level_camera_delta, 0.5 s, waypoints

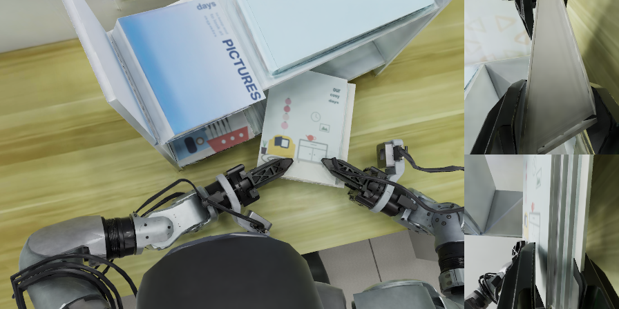R 153 630 102, -87 -3 49, 0 100 6, 20. L 81 625 102, 87 13 47, -18 98 7, 40. Camera 712, 0 98 18, 100 0 0

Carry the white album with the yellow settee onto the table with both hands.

R516498466502500500480 L516497467505501499460
